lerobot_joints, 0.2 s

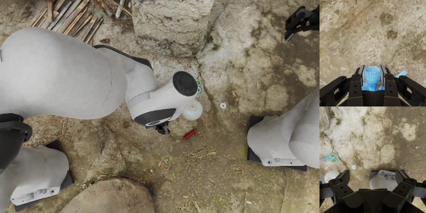R joints -27 -81 -31 -161 -31 82 9, 215 -418 335, 0 0 -100, -33 -94 0, 85. L joints -10 18 6 -141 0 145 140, 118 -1 35, -3 24 -97, 99 17 1, 29. Camera -81 11 853, 30 -4 -95, -13 -99 0
{"right_j1.pos": -27.1, "right_j2.pos": -81.4, "right_j3.pos": -31.2, "right_j4.pos": -160.8, "right_j5.pos": -31.1, "right_j6.pos": 81.9, "right_j7.pos": 9.0, "right_grip.pos": 100, "left_j1.pos": -10.2, "left_j2.pos": 17.5, "left_j3.pos": 5.6, "left_j4.pos": -140.8, "left_j5.pos": 0.5, "left_j6.pos": 144.6, "left_j7.pos": 140.0, "left_grip.pos": 34}

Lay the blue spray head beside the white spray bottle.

{"right_j1.pos": -27.1, "right_j2.pos": -81.4, "right_j3.pos": -31.2, "right_j4.pos": -160.8, "right_j5.pos": -31.1, "right_j6.pos": 81.9, "right_j7.pos": 9.0, "right_grip.pos": 100, "left_j1.pos": -8.7, "left_j2.pos": 19.8, "left_j3.pos": 5.2, "left_j4.pos": -139.0, "left_j5.pos": -1.3, "left_j6.pos": 147.1, "left_j7.pos": 142.3, "left_grip.pos": 0}
